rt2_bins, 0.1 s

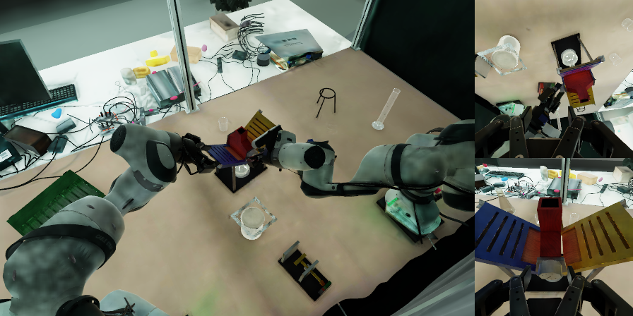R 412 -31 209, 74 15 -66, 20 -98 0, 62. L 370 164 373, 7 -70 -71, 99 -4 14, 63. Camera -189 381 1154, 52 -29 -80, -49 -87 0

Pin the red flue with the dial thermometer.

0 117 126 138 128 128 128 75 128 128 128 128 128 128 75
